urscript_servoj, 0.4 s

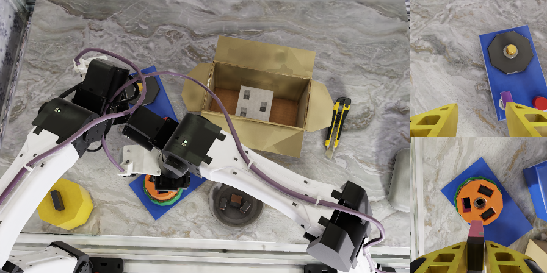R joints 62 117 114 -72 -5 -30, 198 101 176, 4 28 -96, 100 4 5, 13. L joints -24 80 71 -51 -22 -29, 337 232 207, 56 17 -81, 24 -97 -4, 38. Camera -3 -5 935, 35 3 -94, 4 -100 -2
servoj([1.0783, 2.0397, 1.9899, -1.2495, -0.0946, -0.5301]) # right
rq_move(219) # right
servoj([-0.4251, 1.3989, 1.2459, -0.8985, -0.3873, -0.5132]) # left
rq_move(151) # left

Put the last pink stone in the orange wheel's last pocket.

servoj([1.0949, 2.1126, 1.9889, -1.2076, -0.1613, -0.6111]) # right
rq_move(255) # right
rq_move(147) # left
